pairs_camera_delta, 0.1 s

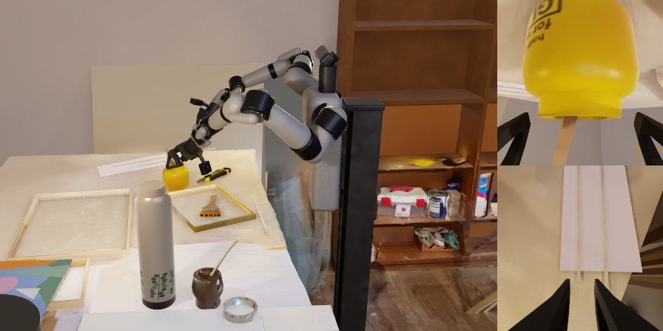R -211 -144 2440, -58 81 -8, -51 -29 81, 20. L -263 -11 2111, -63 54 56, -47 31 -83, 89. Base. Camera 810, 0 -94 -34

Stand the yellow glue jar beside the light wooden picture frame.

R: position x=+0 y=+0 z=+0 grip=+1 | L: position x=+17 y=-9 z=-10 rotation rx=-0.1 ry=+0.6 rz=-0.6 grip=+1 | base forward=+0 left=+0 turn_left=+0.0
